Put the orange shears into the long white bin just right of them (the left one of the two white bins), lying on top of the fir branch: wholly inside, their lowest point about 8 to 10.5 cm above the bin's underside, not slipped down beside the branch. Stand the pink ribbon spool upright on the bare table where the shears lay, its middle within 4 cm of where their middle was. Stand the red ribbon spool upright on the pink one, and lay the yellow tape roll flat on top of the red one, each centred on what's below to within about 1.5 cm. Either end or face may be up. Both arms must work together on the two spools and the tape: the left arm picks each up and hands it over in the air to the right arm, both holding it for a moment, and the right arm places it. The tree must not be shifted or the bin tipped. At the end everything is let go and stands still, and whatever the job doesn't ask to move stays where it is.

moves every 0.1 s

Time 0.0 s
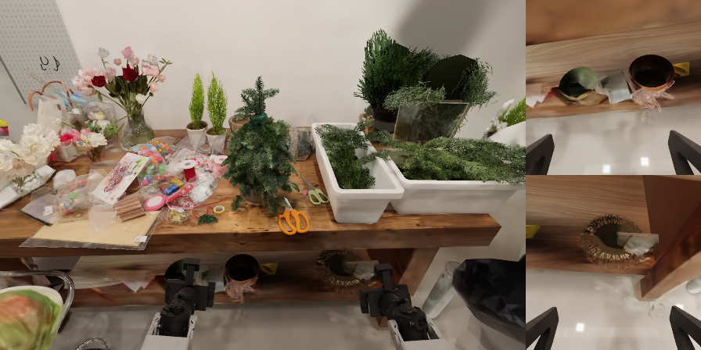C535 R584693360505562578599488503089e577660209 L444686363494559581599513498089e450660211 E500536

R500493500e500493500 L500493500e500493500 B500500503 E501501
R503486500e501486500 L498489499e500486500
R503480500e502480500 L498483499e501480500
R502477500e501477500 L499480499e501478500
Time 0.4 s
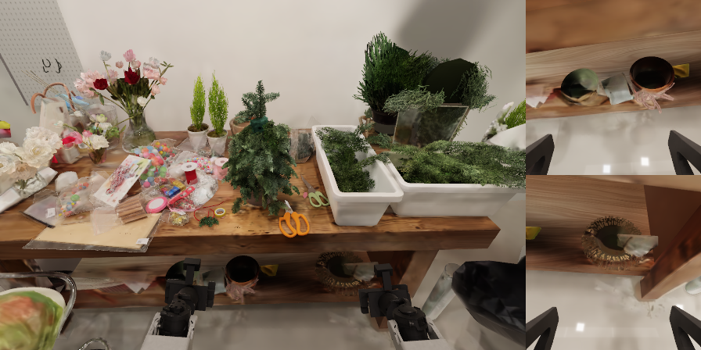C535 R584691360506563578599488502089e575657210 L445684365495559581599513497089e448657212 E500536

R503477499e501477500 L499479499e500477500
R502477499e501477500 L498479499e500477500
R502477500e501477500 L498479499e500477500
R502476500e501477500 L499480499e500477500
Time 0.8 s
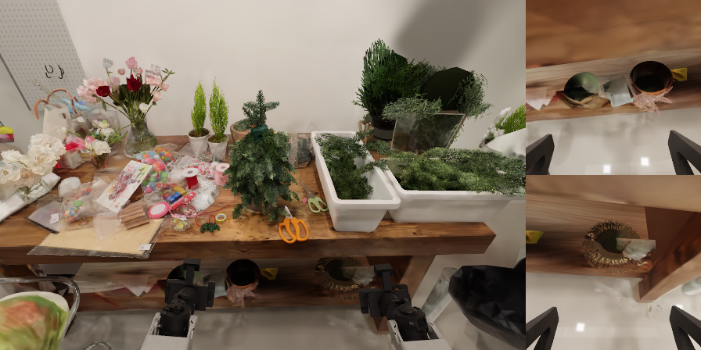C536 R587691361506563578599488502089e579658210 L447684364494559581599513498089e452658212 E500536

R503476500e501477500 L499479499e500477500
R503477500e501477500 L499479499e501477500
R503477500e501477500 L499479499e501477500
R502476500e501477500 L499479499e500477500
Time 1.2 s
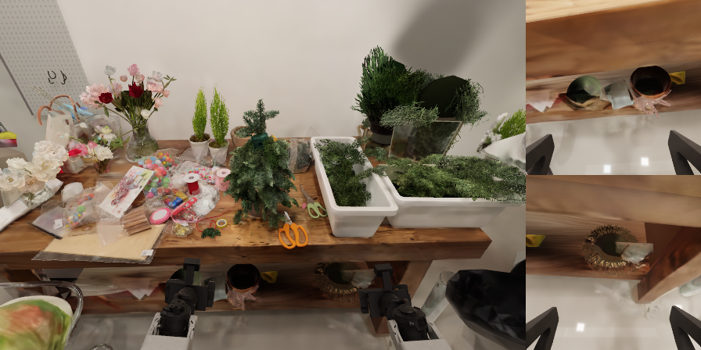C536 R585689364505563578599488503089e578656214 L445683367494559581599513498089e451656215 E500536

R502477499e501477500 L498480499e500477500
R502477499e502477500 L498479499e500477500
R503477500e502477500 L499479499e501477500
R503477500e501477500 L499479499e501477500
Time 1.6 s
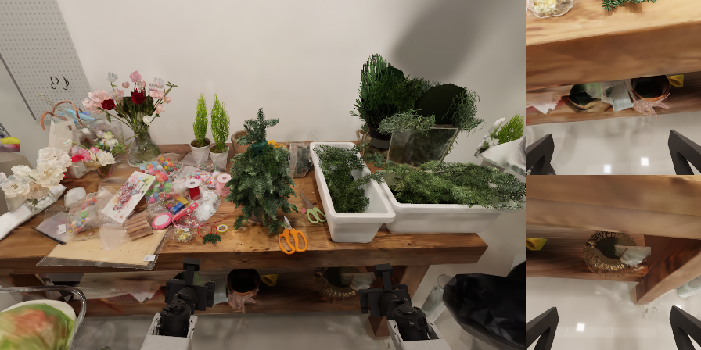C536 R585693361506563578599488502089e577660211 L445686365494559581599513497089e450660213 E500536

R502476500e501477500 L499480499e500477500
R502476500e501477500 L499479499e500477500
R503477500e501477500 L498479499e500477500
R503477500e501477500 L499480499e500477500
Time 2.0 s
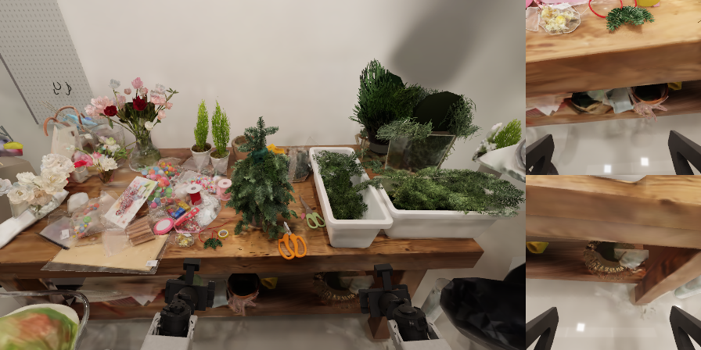C535 R587692362506563578599488503089e580658211 L448685365494559581599513498089e453658213 E500536

R502477500e501477500 L499479499e500477500
R502477500e501477500 L498479499e500477500
R503477499e501477500 L499480499e501477500
R503477499e501477500 L499480499e501477500
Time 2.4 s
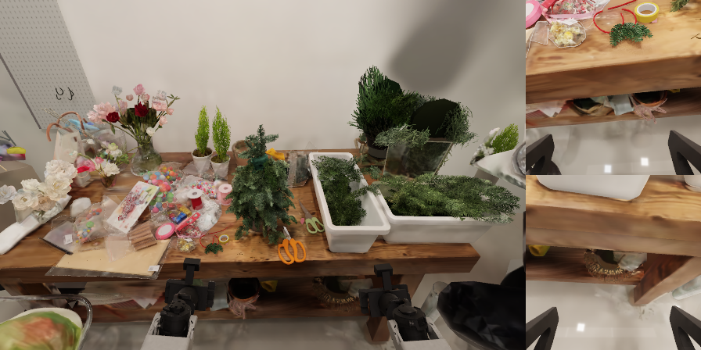C535 R581693363505563578599488503089e574660212 L441687365494559581599513498089e447660213 E500536

R502476500e501477500 L499479499e500477500
R502476500e501477500 L499479499e500477500
R502477500e501477500 L499479499e500477500
R503477500e501477500 L499480499e500477500
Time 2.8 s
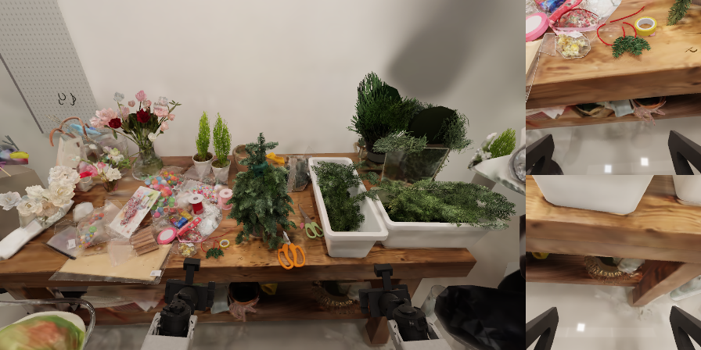C535 R585689362506563578599488502089e577656211 L445682365494559581599513498089e450655213 E500536

R503476500e501477500 L499480499e501477500
R502477500e501477500 L499479499e501477500
R502477500e502477500 L499479499e500477500
R502476500e502477500 L498479499e500477500
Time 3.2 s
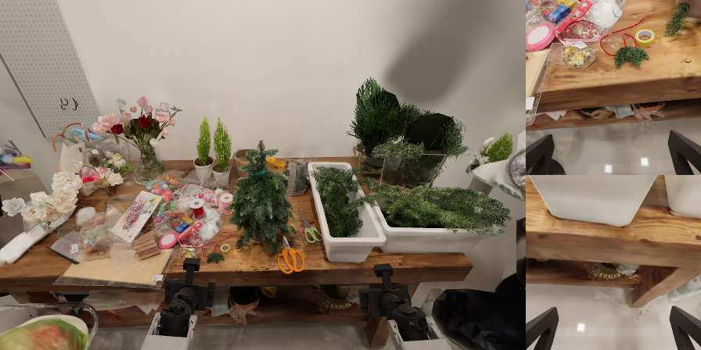C536 R583690363505563578599488504089e577656212 L444683365493559581599513499089e450656213 E500536

R503477499e501477500 L498480499e500477500
R502477499e501477500 L499480499e501477500
R502477500e501477500 L499479499e500477500
R503477500e501477500 L499479499e500477500
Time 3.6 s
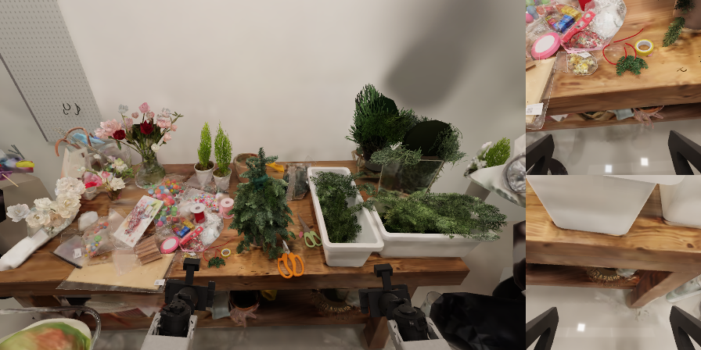C535 R585691364505563578599488503089e578657213 L445684366493559581599513498089e451657214 E500536

R503476500e501477500 L499479499e500477500
R503477500e501477500 L499480499e500477500
R502476500e501477500 L499480499e501477500
R502477500e501477500 L499479500e500477500
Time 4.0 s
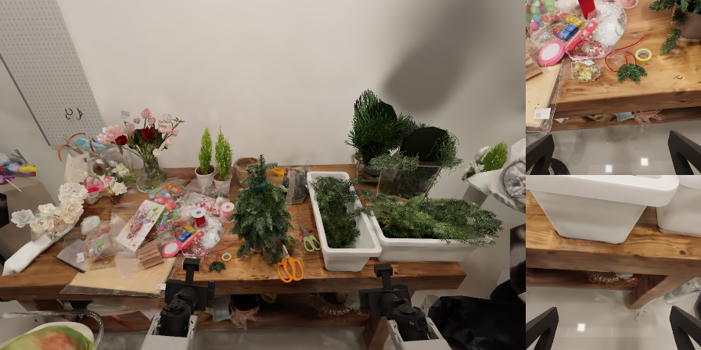C535 R586688365505563578599488503089e579655214 L446682367493559581599513498089e452655215 E500536

R503477499e501477500 L499479499e500477500
R503477499e501477500 L499478500e500477500
R502477500e501477500 L499478499e501477500
R502477500e501477500 L499478500e500477500
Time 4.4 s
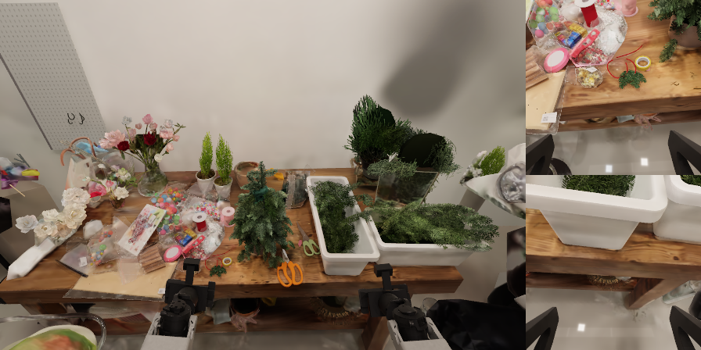C535 R586691364506563578599488503089e578658213 L446684367494559581599513498089e451658214 E500536

R502476500e501477500 L499478500e500477500
R502476500e501477500 L499478499e500477500
R503476500e501477500 L499479499e500477500
R503477500e501477500 L499479500e500477500
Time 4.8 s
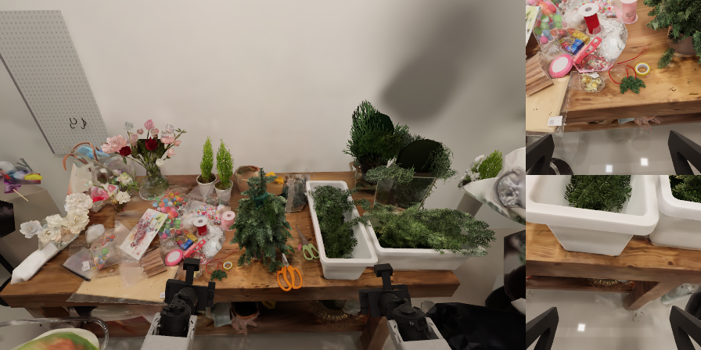C535 R585689363506563578599488501089e575656213 L445683368495559581599513497089e449656216 E500536

R502484500e501484500 L499486500e500484500
R502491500e502491500 L499492499e500491500
R503496499e502496500 L499497499e500497500
R503498499e501498500 Le500498500
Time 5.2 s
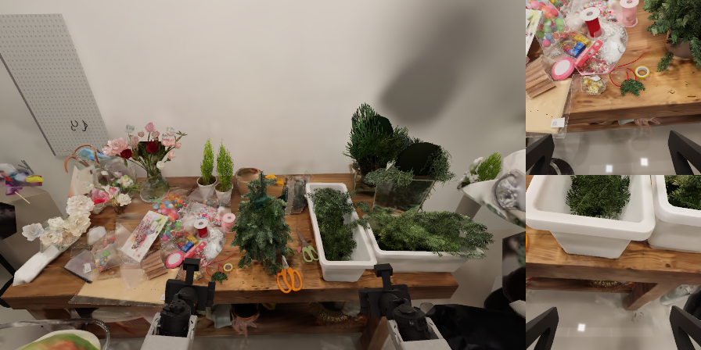C535 R584690363505563578599488503089e577657212 L445683365494559581599513498089e450657213 E500538

R502498500e501499500 Le501499500
R502498500
R502498500
R502498500
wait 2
E501609
E501609
E501568
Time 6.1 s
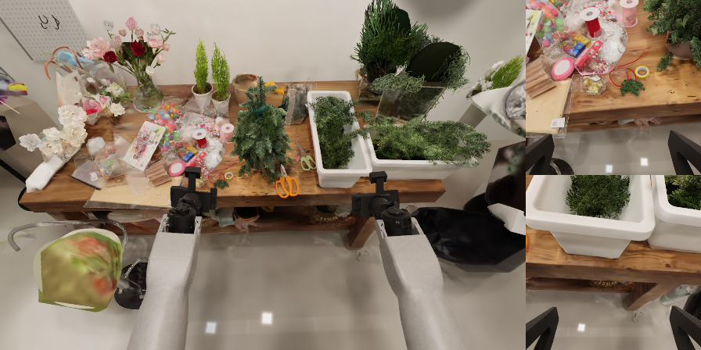C555 R585685361504563578599488504089e579652211 L445678363493559581599513499089e452652210 E500555

E500514
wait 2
B505501500
B510502500
B514503500
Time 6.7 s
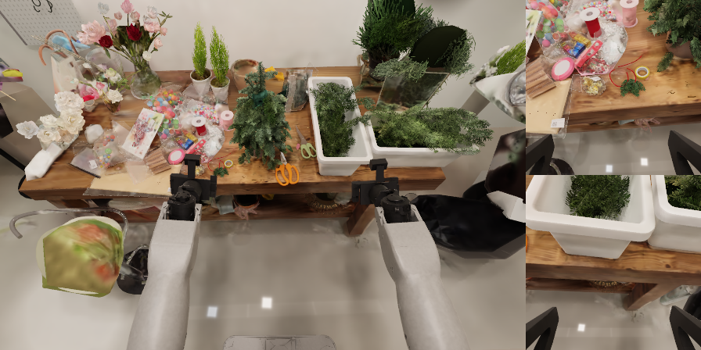C557 R585684362504563578599488504089e579651211 L445678363493559581599513499089e452651211 E500557

B518504500
B519505500
B519505500
B519505500
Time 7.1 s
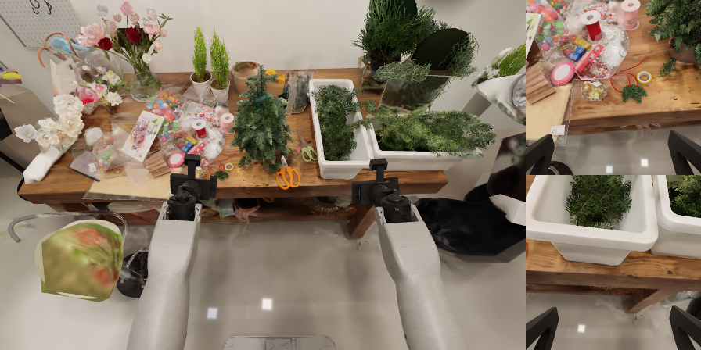C557 R583686364505563578599488503089e576652214 L443679367494559581599513498089e449652214 E500557

B519505500
B519505500
B519505500
B519505500
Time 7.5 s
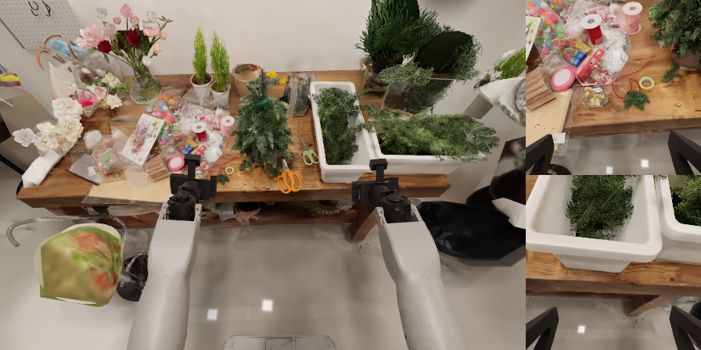C557 R585686360505563578599488503089e578653209 L445679362494559581599513498089e451652210 E500557

B519505500
B519505500
B519505500
B519505500
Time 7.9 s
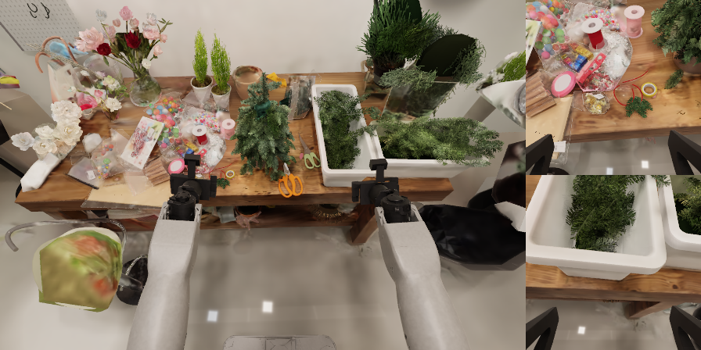C557 R587682363505563578599488503089e579649212 L447676365494559581599513498089e452649213 E500557

B519504500
B520504500
B520505500
B520505500
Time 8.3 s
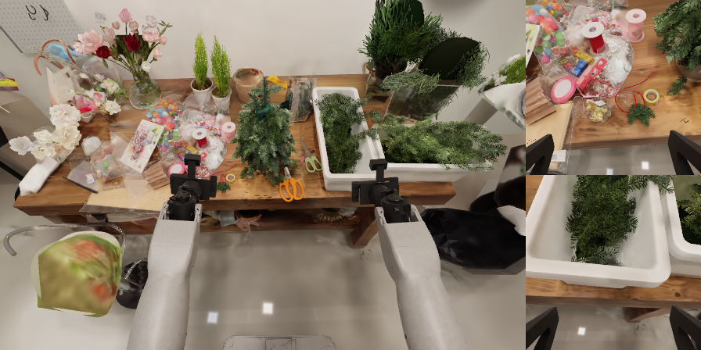C557 R586689364505563578599488503089e579656213 L446682366494559581599513498089e452656214 E500557

B519505500
B519505500
B519505500
B519505500
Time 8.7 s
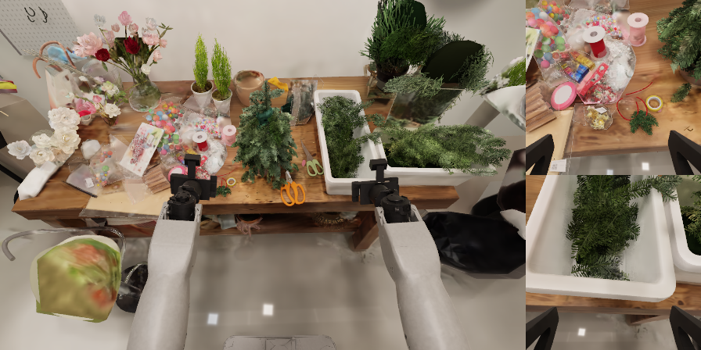C557 R580683362505563578599488503089e574650211 L440676364493559581599513499089e447650211 E500557

B519505500
B519505500
B519505500
B519505500
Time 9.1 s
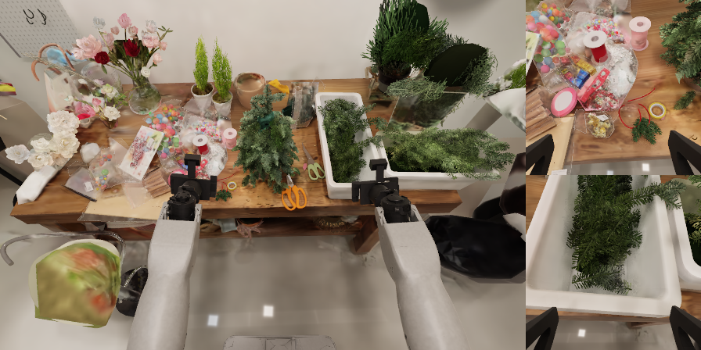C557 R586683361504563578599488504089e581650210 L446677362493559581599513499089e454650209 E500557

B519505500
B519505500
B519505500
B519505500
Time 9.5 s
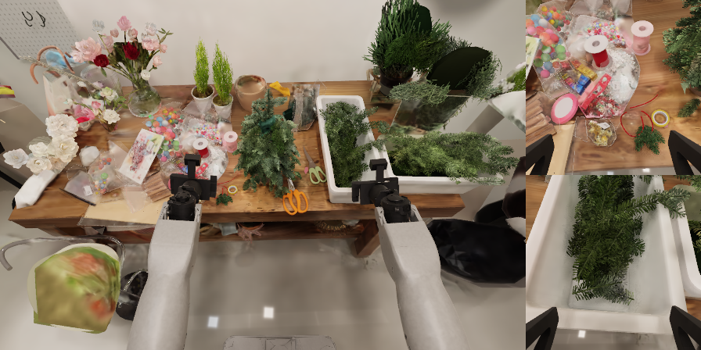C558 R585686361505563578599488503089e579653210 L446679363493559581599513498089e452653210 E500557

B519505500
B519505500
B519505500
B519505500
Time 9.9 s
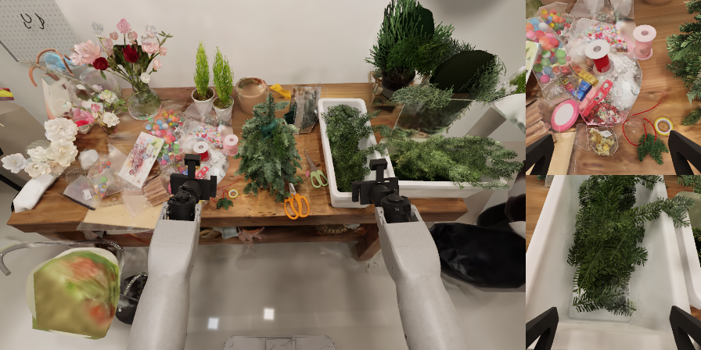C557 R584682363505563578599488503089e577649212 L444675366494559581599513498089e450649213 E500557

B519505500
B519505500
B519505500
B520504500
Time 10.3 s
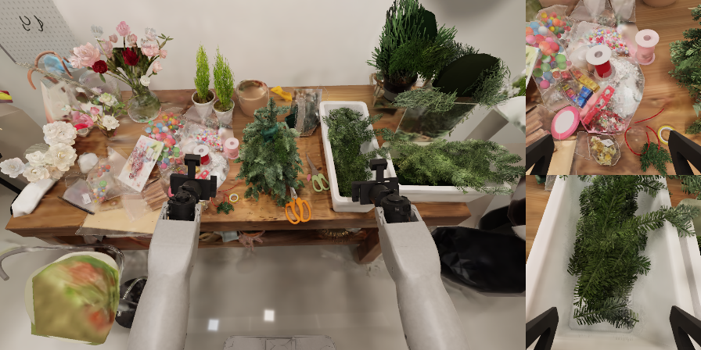C557 R583686361506563578599488502089e575652210 L444679365494559581599513497089e448652212 E500557

B520504500
B520505500
B519505500
B519505500
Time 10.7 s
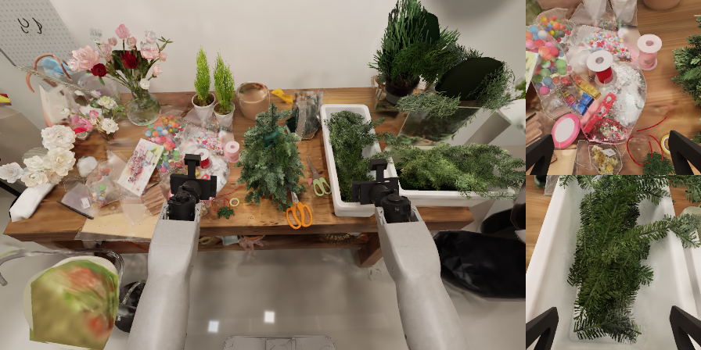C557 R585684364505563578599488503089e578651213 L445677367494559581599513498089e451651214 E500557

B519505500
B519505500
B519505500
B519505500
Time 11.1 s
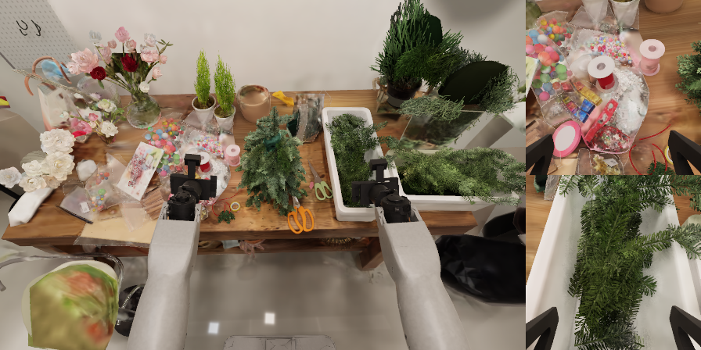C557 R584685363506563578599488503089e577652212 L444678366494559581599513498089e450652213 E500557

B519505500
B519505500
B519505500
B519505500
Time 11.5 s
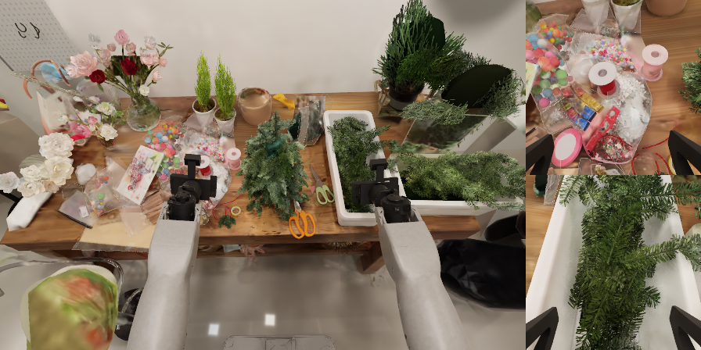C558 R585690361504563578599488504089e580656210 L445683362493559581599513499089e453656210 E500557

B519505500
B519505500
B519505500
B519505500
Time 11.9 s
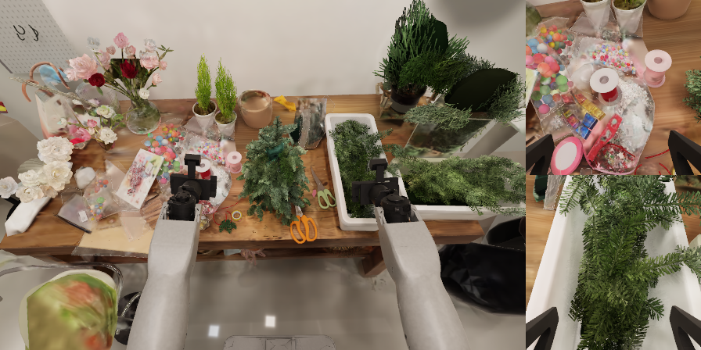C557 R584683368505563578599488504089e578650217 L444676370493559581599513499089e451650217 E500557

B519505500
B519505500
B519505500
B519505500
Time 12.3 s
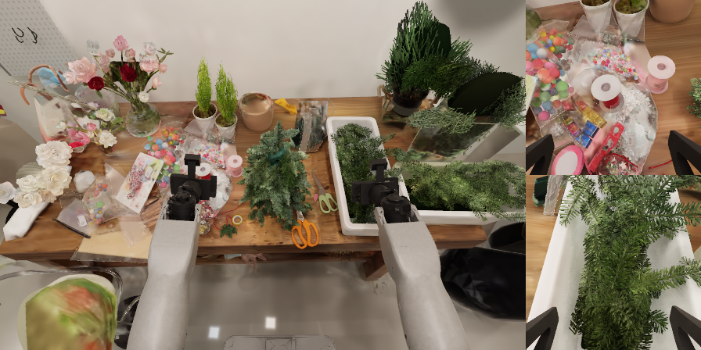C558 R585686360505563578599488504089e579653209 L445680362493559581599513499089e452653209 E500557

B515504500
B510503500
B505502500
hold
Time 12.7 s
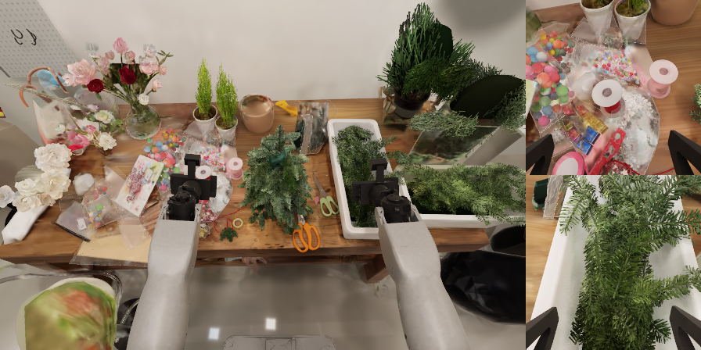C557 R582685364505563578599488504089e576652213 L442679366493559581599513499089e449652214 E500557

hold
hold
R496499497500500500460
R492499494500500500460
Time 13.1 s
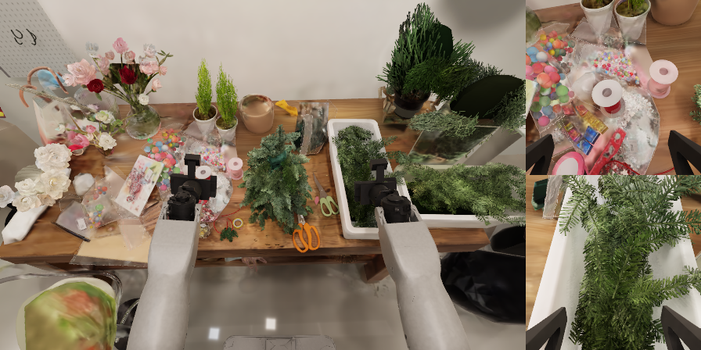C557 R582685364505563578599488503075e576652213 L442679366493559581599513499089e449652214 E500557

R482499487499500501469
R473500482498499501489
R460502474498499502500
R454504469498499503500
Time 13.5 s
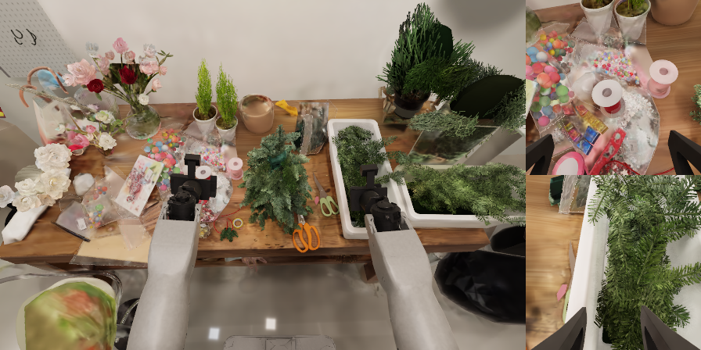C557 R572685357504564577599489504043e571652207 L442679366493559581599513499089e449652214 E500557

R450511465497500503500
R447516463496500504500
R448522463496499504500
R450526465496499504500e483493472
